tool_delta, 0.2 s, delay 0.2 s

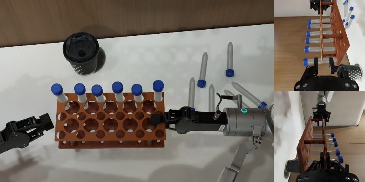R 40 773 294, -100 -1 3, 1 -100 0, 4. L -183 772 286, 89 1 45, -1 100 0, 25. Camera 970, 0 91 42, 100 0 0

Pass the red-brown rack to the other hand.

R500500500500500500496 L499498525501501499501
